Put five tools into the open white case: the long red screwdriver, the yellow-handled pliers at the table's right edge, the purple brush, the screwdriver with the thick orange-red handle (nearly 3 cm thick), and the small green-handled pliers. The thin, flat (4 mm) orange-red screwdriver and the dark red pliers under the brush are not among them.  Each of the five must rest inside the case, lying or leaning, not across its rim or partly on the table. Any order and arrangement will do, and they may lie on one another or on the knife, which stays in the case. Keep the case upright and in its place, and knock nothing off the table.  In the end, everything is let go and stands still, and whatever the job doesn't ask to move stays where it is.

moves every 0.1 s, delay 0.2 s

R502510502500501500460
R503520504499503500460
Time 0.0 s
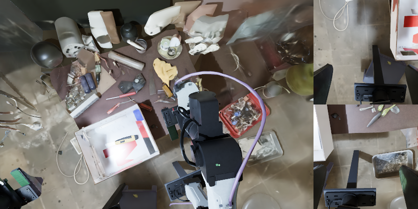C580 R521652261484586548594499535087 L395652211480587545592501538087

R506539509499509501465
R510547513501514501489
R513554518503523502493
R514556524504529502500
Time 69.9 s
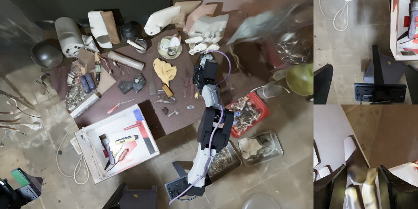C580 R559749329504581559600498495037 L395652211480587545592501538087

R500498498
R501493499499501500490
R501483502501501499490
R502473504503501499490
R496451505505501499490
R492429505506501499490
R484403505507501499490
R476379513511500499490
R464365516515500500490
R457363514517500500490
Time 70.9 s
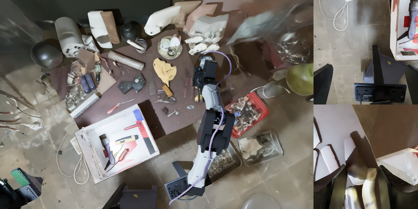C580 R557744322505586550600497494037 L395652211480587545592501538087

R447383500516500501490
R441406485514500501490
R448432481512498502490
R458450482511498502490
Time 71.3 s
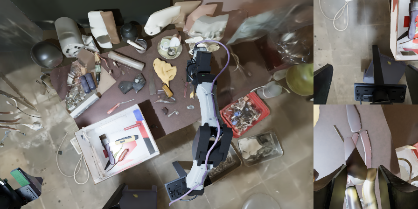C580 R543719322505584554600495498037 L395652211480587545592501538087

R478457496512500502490
R492457508513502503490
R499451516515503503490
R499450518516502503490
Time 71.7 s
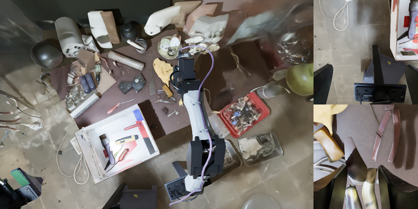C580 R529716312503586551600494504037 L395652211480587545592501538087

R498450518516502503490
R498449518516502503490
R498451518516502503490
R498458517514501503490
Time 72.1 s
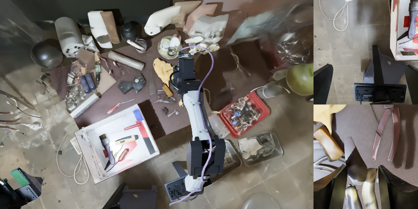C580 R529715312504586551600494503037 L395652211480587545592501538087

R499469515511501502490
R499482512507500501490
R499493507503500501490
R500500502
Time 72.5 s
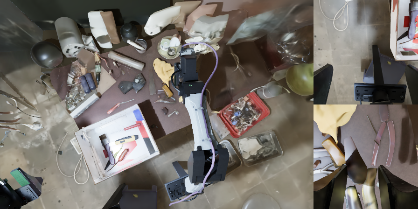C580 R529705315503580560600496501037 L395652211480587545592501538087

hold
hold
hold
R499501501
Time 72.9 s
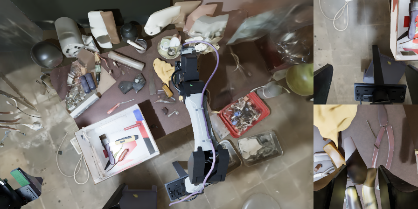C580 R529704316503579562600496500037 L395652211480587545592501538087

R499501501
R499502501
R499503500
R499503499
R500503499
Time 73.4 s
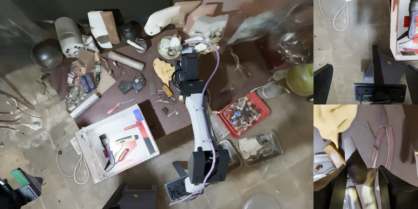C580 R529703317503578562600496500037 L395652211480587545592501538087

R491503493
R482503487
R465503474499497500490
R450504462499494499490
R439500453499488498490
R436496453501484498490
R440497454501479497490
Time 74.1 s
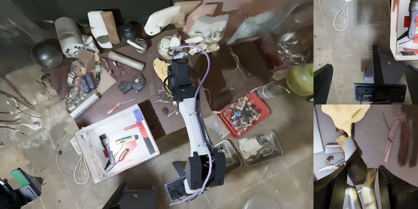C580 R519705310499579561600497506037 L395652211480587545592501538087

R443500454500476496490
R444503454500472495490
R444504453500468495490
R444505452500465495490
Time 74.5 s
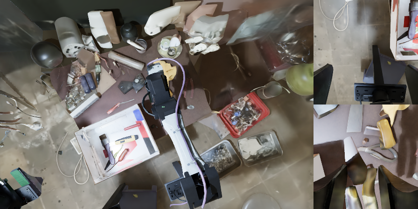C580 R499702298488579561597496524037 L395652211480587545592501538087

R444504452500463495490
R444504453500461495490
R444504452501460495490
R445505451501460495490
